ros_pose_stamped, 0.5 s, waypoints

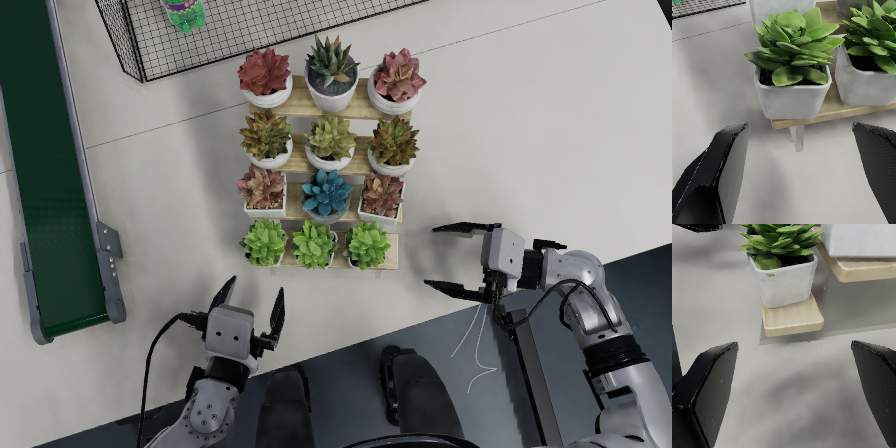R 259 -121 69, 31 91 -27, 95 -33 0, 65. L 248 118 77, 87 -35 -36, -38 -93 0, 58. Camera 144 29 825, 23 -3 -97, -14 -99 0
right_pose: {position: {x: 0.2590, y: -0.1213, z: 0.0686}, orientation: {x: -0.651, y: -0.462, z: -0.489, w: 0.351}}
right_gripper: {position: 0.0653}
left_pose: {position: {x: 0.2478, y: 0.1178, z: 0.0771}, orientation: {x: 0.808, y: -0.160, z: 0.556, w: 0.107}}
left_gripper: {position: 0.0584}

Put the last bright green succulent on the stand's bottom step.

finished: true
